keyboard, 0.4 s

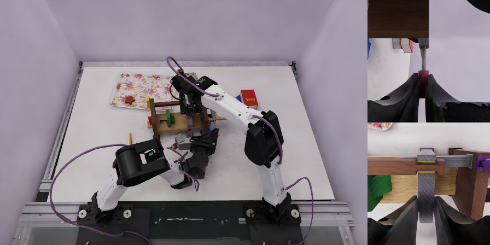R 26 820 562, -4 87 50, 100 0 9, 18. L 123 833 476, 20 1 98, 1 -100 1, 13. Camera 952, 0 85 53, 100 0 0

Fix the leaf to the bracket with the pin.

R> x18 L> w9 x13
